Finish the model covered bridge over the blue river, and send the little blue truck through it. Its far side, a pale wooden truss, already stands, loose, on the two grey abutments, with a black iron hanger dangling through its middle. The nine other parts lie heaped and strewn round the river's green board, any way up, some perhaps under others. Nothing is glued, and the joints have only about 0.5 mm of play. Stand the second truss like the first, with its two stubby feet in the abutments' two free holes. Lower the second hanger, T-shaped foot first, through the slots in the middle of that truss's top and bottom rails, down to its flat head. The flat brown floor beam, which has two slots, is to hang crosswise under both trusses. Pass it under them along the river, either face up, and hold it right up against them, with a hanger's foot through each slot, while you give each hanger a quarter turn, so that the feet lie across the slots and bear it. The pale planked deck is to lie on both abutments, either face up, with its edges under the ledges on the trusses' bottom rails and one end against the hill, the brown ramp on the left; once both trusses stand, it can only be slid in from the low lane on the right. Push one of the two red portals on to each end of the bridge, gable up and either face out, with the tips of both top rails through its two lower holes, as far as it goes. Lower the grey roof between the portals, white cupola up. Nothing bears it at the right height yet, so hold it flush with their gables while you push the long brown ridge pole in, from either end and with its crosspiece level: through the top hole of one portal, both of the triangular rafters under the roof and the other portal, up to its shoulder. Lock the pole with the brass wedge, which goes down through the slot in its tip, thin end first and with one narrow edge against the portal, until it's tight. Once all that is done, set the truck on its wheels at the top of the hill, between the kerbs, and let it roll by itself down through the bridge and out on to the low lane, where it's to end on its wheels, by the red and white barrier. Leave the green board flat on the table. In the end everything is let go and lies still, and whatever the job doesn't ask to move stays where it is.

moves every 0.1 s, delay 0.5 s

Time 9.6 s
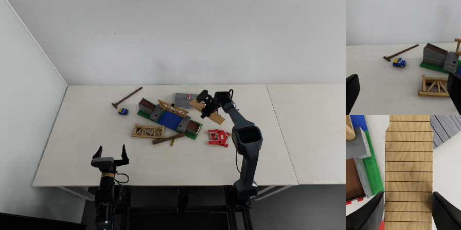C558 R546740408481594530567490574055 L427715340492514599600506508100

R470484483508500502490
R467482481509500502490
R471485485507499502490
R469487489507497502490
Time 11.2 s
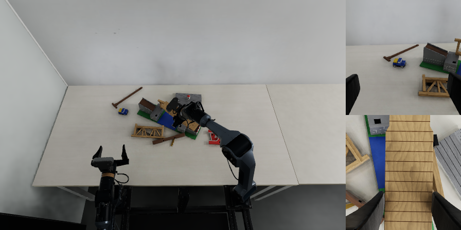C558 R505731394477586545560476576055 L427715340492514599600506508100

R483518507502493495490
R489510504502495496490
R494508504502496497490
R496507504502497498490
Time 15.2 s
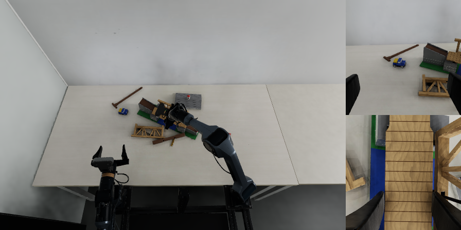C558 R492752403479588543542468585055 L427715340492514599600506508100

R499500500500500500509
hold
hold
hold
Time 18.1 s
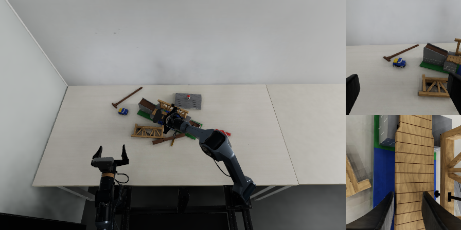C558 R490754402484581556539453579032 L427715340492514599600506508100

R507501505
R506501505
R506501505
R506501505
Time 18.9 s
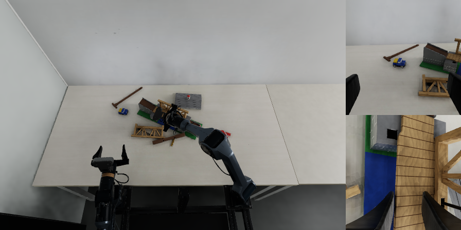C558 R490754405483581556539453579032 L427715340492514599600506508100

R507501502
R507501502
R507501502
R506501502
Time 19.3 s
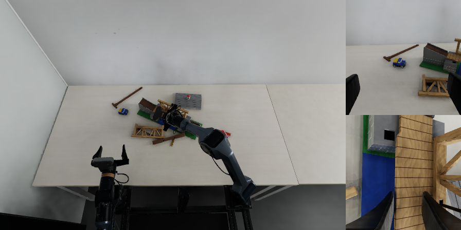C558 R490754406483581556539453579032 L427715340492514599600506508100

R506501502
R506501502
R505500502
R505500502
R504500502
R504500502
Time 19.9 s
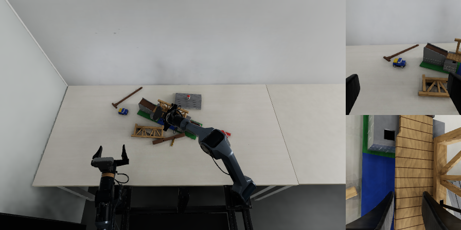C558 R490754406483582556539454580032 L427715340492514599600506508100

R500500500
hold
hold
hold
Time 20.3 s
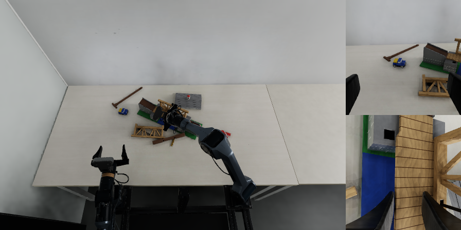C558 R490754406483582555539454580032 L427715340492514599600506508100

R498496497 L501500502498502505486
R497492493 L503500503496503510486
R494488489 L504499506493506518493
R490484486 L506497508491508523500
R490477481499501505500 L507497511490510529500
R490473476497504509500 L508498513488512533500
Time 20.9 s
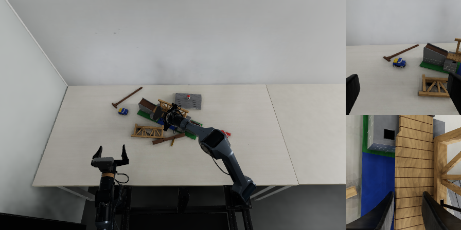C558 R490754406484582555539454580032 L427715340492514599600506508100

R496469474493509515500 L509500515488515536500
R501468474490514520500 L510500516488517536500
R507467475487518525500 L510502517489517536500
R511466477486521528500 L510504517489518536500
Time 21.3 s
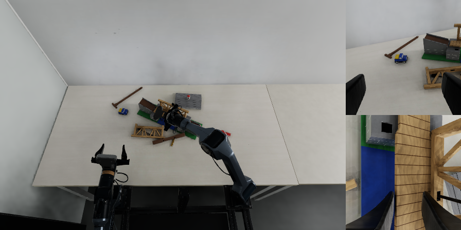C558 R492752405487583555540454579032 L428715341494520598598521502087

R509466477486521528500 L511505518490519536500
R506466477487520528500 L512506519490520535500
R502469478489516525500 L513508520491521535500
R500472480490514522500 L513509520491522534500
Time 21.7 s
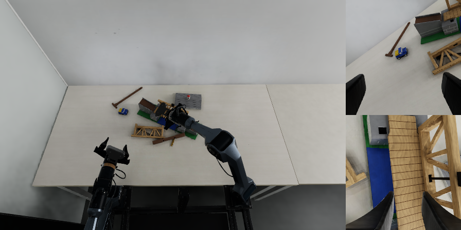C558 R495742399483584551556466575032 L431716347500535594578559479087

R497478484493510518500 L514511520491523533500
R495482486494508515500 L515511520492524533500
R492488489497504510500 L517514520492525531500
R491493492499501506500 L518515520492525531500
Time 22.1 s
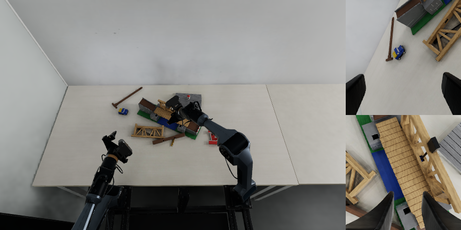C558 R502732395474586544577491563032 L434717352503545589548578459087

R490496493500500504500 L518517519492527531500
R490497494500499503500 L518518519493527531500
R490496495501499503500 L518521518493528531500
R490496495501499503500 L518522518493528529500
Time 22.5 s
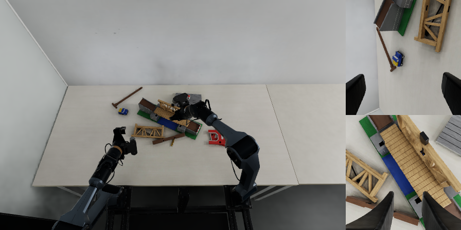C558 R505724391463584541586514549032 L439722359506558581498581442087

R491496495501499503500 L518525517493529529500
R492497497 L519525516494530529500
R494498499 L520527514494530528500
R497499500 L520528514494531528500
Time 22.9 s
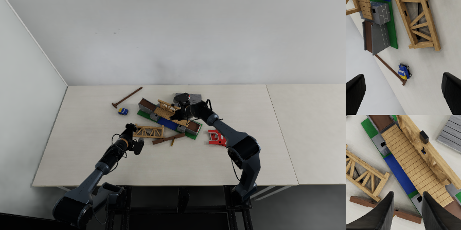C558 R505723391463584540587516548032 L445728365508568573453567442087

L518529512494530526500
L517528510494529524500
L514525508495525521500
L512523507496521518500
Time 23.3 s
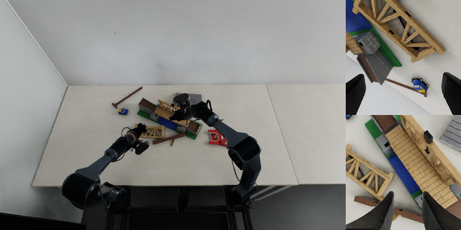C558 R504723390461583540586518548032 L451736370507577564419542459087

L509519506497515513500
L506517505498511510500
L503510504499507506500
L502505503499504504500
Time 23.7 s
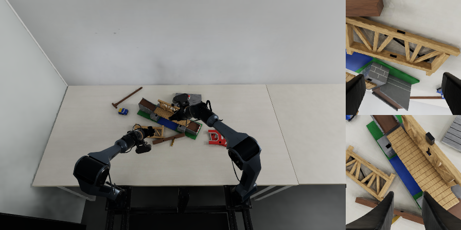C558 R503722390460582541586518548032 L457746374506583555402515488087

L502502502
L502501501
hold
L501502500
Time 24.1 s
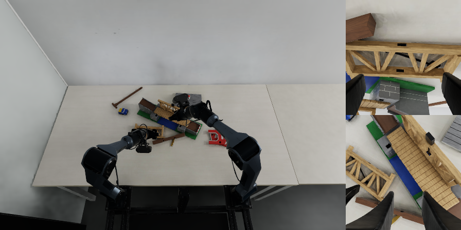C558 R503722390460582541586518548032 L460752376504586551400502504087

hold
hold
hold
hold
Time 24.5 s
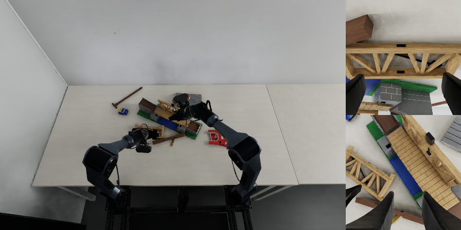C558 R503722390460582541586518548032 L460752377503586551400500506087

hold
L499506504
L499512507
L499514509501499499500
